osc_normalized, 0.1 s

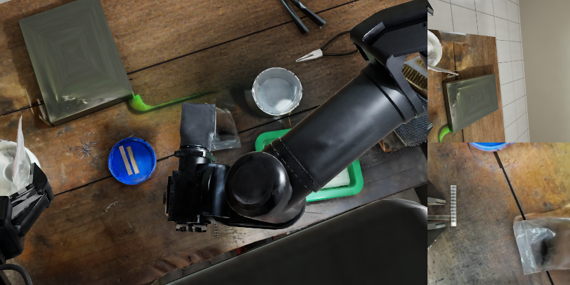R 254 11 15, 1 1 -100, -41 -91 -1, 21. L 354 237 224, 81 -9 -58, -13 -99 -3, 107. Camera 147 20 853, 23 -9 -97, -35 -94 0

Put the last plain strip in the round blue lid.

[0.001, 0.000, -0.009, 0.000, 0.000, 0.000, 0.59, 0.000, 0.000, 0.000, 0.000, 0.000, 0.000, -1.00]
